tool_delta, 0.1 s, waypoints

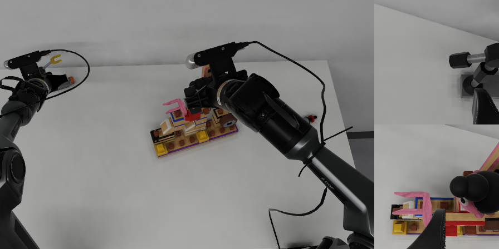R 53 563 353, -21 79 58, 94 -1 35, 80. L -418 761 504, -27 71 65, 93 1 37, 20. Camera 853, 0 90 43, 100 -1 0

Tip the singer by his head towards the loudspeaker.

R506496506502503501501 L500500500500500500499
